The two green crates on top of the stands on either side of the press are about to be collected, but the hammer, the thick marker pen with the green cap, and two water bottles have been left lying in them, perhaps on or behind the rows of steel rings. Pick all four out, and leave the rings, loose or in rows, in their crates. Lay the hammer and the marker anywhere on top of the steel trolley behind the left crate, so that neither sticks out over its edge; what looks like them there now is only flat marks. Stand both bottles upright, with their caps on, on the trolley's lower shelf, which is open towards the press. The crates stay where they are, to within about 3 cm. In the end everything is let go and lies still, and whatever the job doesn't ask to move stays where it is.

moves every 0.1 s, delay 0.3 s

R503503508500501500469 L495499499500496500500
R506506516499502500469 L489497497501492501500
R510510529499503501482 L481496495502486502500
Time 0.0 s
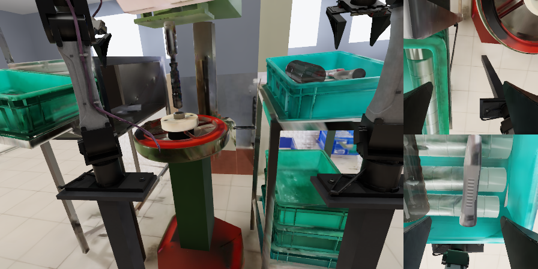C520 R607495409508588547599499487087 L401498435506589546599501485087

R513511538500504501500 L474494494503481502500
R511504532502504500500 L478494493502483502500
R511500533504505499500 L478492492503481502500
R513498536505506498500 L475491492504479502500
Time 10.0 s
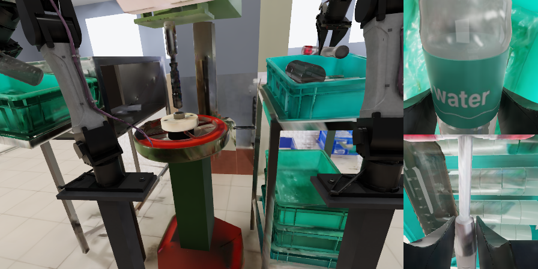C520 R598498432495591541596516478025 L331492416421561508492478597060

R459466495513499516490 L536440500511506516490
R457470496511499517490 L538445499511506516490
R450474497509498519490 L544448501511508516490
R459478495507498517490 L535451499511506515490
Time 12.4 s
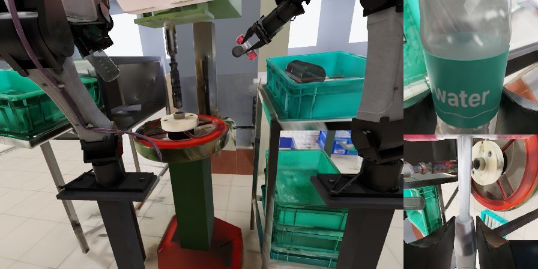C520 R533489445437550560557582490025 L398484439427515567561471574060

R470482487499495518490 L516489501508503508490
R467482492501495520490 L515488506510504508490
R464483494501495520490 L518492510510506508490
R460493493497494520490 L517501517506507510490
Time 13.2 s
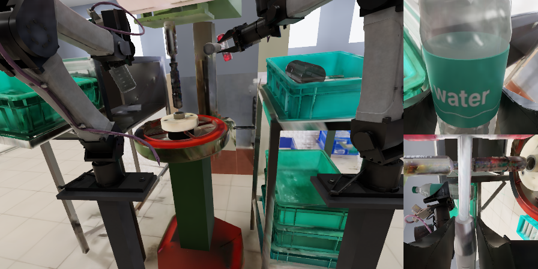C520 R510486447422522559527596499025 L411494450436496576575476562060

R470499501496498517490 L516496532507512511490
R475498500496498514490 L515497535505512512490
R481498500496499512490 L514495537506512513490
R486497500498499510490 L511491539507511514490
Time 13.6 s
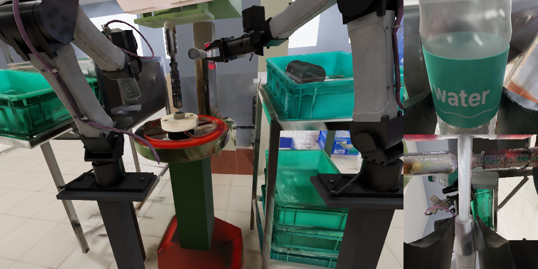C520 R498491449417510554510599497025 L414502459442490581581484556060

R492493500499500508490 L507483527508509511490
R498490499500500506490 L507476529508509511490
R501488498501501504490 L507465535512509511490
R502486498502501504490 L508463544513509512490
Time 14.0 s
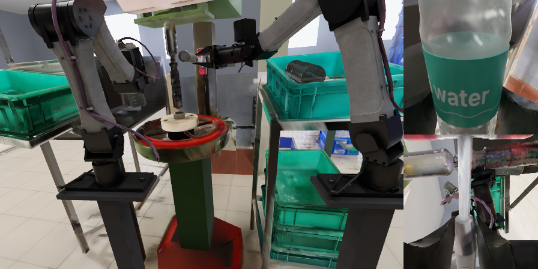C520 R490494449415504552501600493025 L418512471452487587588495548060

R502486498502501503490 L508460534513508510490
R502486497502500503490 L507458534513508510490
R502486497502500503490 L506454539515508511490
R502486497502500503490 L505454547516508513490
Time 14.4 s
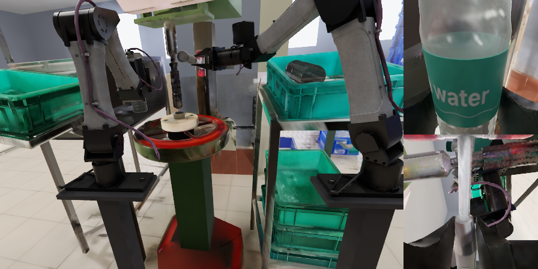C520 R490495450415504553499600492025 L419519481460487591591505541060

R502486497502500503490 L505455535514507511490
R502486497503500503490 L505456534513507511490
R502486497503500503490 L503453538514507512490
R502487497503500503490 L502452546515507513490
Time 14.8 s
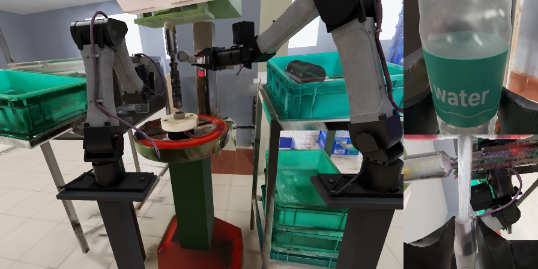C520 R490495450415504553499600491025 L421523494468483593593515534060

R502487497502500503490 L502453533515506511490
R502488497502500502490 L501453533514506512490
R502488497 L500451538515506512490
R502488497502500502490 L498449546515506514490
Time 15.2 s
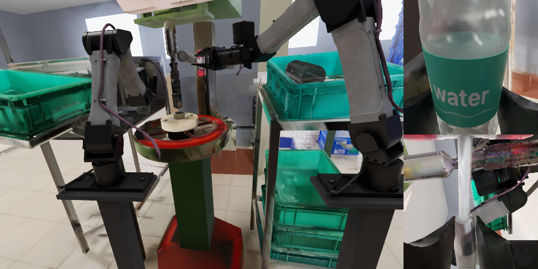C520 R490494450415503553498600492025 L421525505476481595593524528060

R502488497502500502490 L498449533514505511490
R502488497502500502490 L495451531513504511490
R502488497502500502490 L491449535514504512490
R502488497502500502490 L487447542515503513490
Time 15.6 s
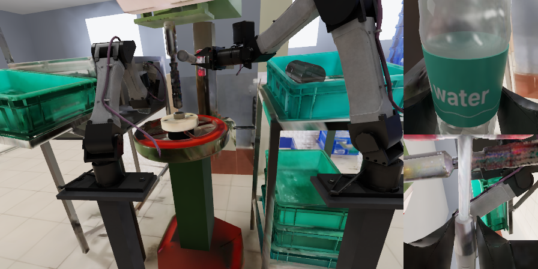C520 R490494450415503553498600491025 L421528516482480596592531524060

R502489497502500502490 L488446530515502511490
R502489497503500502490 L485448527514501510490
R502489497503500502490 L482447530514501509490
R502490497 L478446536515501509490
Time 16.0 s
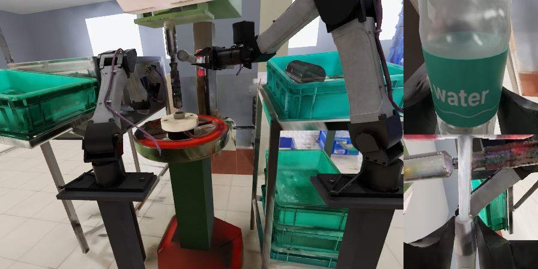C520 R490494450415503553498600491025 L418531527487480597590539520060

R502491497 L481444525515501508490
R502492497 L479447523515500506490
R502492497 L477447525515499504490
R502492497 L475447529516499504490
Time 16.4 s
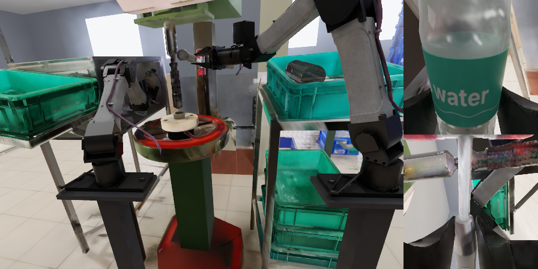C520 R490494450415502553497600492025 L412535537488481597587544519060

R502491497 L471451527516498502490
R501491497 L467456525516497500490
R501491497 L473458517515497499490
R501491497 L472462509514496493490
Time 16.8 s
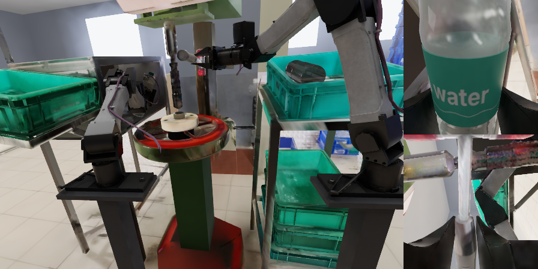C520 R490494450415502553497600492025 L405538547487480597586546521061

R501491497 L470467505513494488490
R501491497 L468470501514492484490
R501491497 L467474497514490481490
R501492498 L468477494513490481490
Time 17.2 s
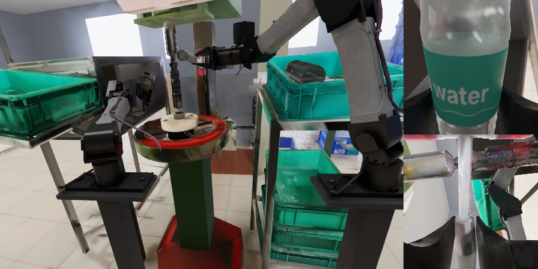C520 R490494450415502553497600492025 L398538553483475595588541526061

R501493498 L469481492513489481490
R501493498 L471485491512490482490
R501494498 L473489491511491484490
R501494498 L478489492510493489490
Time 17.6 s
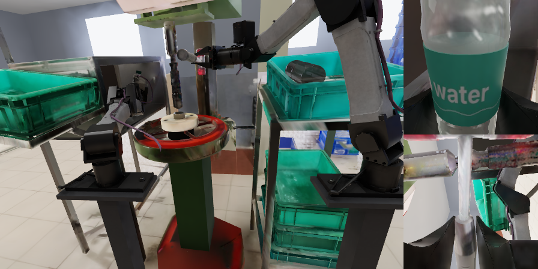C520 R490493449415501553497600493025 L391537552470471591590523537060

R501494498 L483492494508494493490
R501494498 L486495496507496496490
R501494498 L488497496506496497490
R501494498 L489500496505497498490
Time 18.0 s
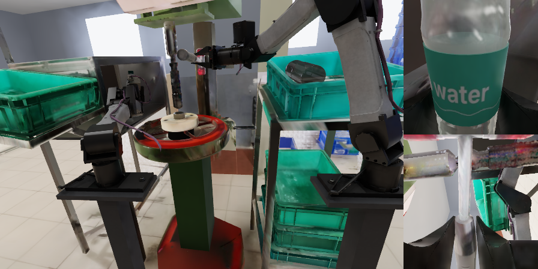C520 R490493449415501553497600493025 L387538551461470587589510543060

R501496499 L489503497503497498490
L489505497503497498490
L490506497502498498490
L491505498
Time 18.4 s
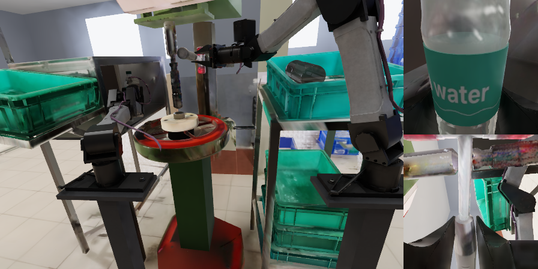C520 R490492449415500553496600494025 L385538550458468585589505546060

L491506498
L491505498
L491505498
L491505498
